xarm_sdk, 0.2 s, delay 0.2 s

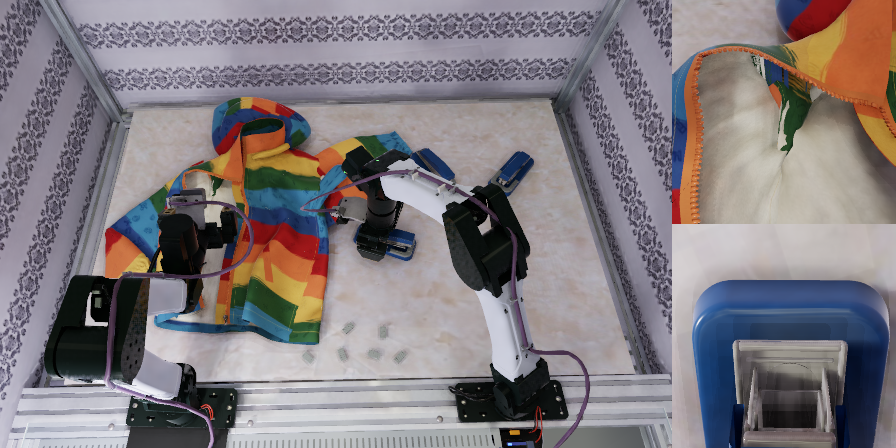R 345 -80 18, -2 -1 -100, 94 -34 -1, 81. L 381 296 88, 93 4 -37, 3 -100 -2, 96. Camera -150 8 953, 49 1 -87, -2 -100 -1
right.set_servo_cartesian([345.4, -80.5, 17.8, -179.4, 1.0, 69.8])
right.set_gripper_position(714)
left.set_servo_cartesian([380.9, 296.1, 88.2, -176.9, -68.3, -1.0])
left.set_gripper_position(850)

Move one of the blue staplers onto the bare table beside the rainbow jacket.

right.set_servo_cartesian([346.7, -81.9, 7.2, -179.7, 0.4, 68.8])
right.set_gripper_position(708)
left.set_servo_cartesian([380.9, 296.2, 88.3, -176.9, -68.3, -1.0])
